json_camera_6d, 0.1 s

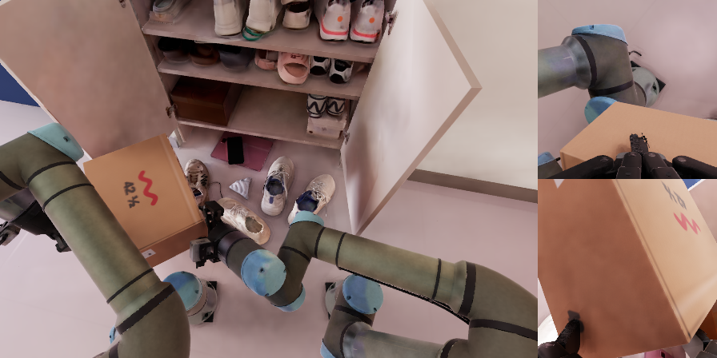R -184 120 743, -59 -20 78, 5 -98 -21, 88. L -427 162 666, 45 62 64, -44 -48 76, 0. Camera 1063, 0 -53 -85
{"right": {"position": [-0.184, 0.120, 0.743], "rotation": [-0.804, 0.084, -0.588, 0.050, -0.977, -0.209], "gripper": 0.088}, "left": {"position": [-0.427, 0.162, 0.666], "rotation": [-0.779, 0.625, -0.054, -0.435, -0.477, 0.763], "gripper": 0.000}}

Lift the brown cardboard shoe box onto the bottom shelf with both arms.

{"right": {"position": [-0.176, 0.121, 0.742], "rotation": [-0.819, 0.054, -0.571, 0.081, -0.975, -0.209], "gripper": 0.088}, "left": {"position": [-0.418, 0.149, 0.674], "rotation": [-0.804, 0.594, -0.019, -0.398, -0.515, 0.759], "gripper": 0.000}}
